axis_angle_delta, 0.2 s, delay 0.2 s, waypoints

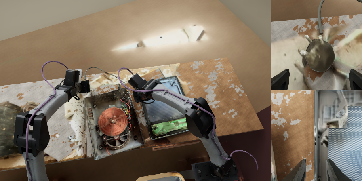R 428 -91 56, 33 7 -94, 11 -99 -4, 25. L 552 253 56, 59 -4 -81, -7 -100 0, 76. Camera 5 -1 951, 46 -7 -88, -14 -99 0

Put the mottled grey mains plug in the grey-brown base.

right position: -6.1 0.5 2.9; rotation: 1.00 0.02 0.06 16.4; gripper: 3.4
left position: 0.0 0.0 0.1; rotation: -0.22 0.65 0.73 0.6; gripper: 7.5
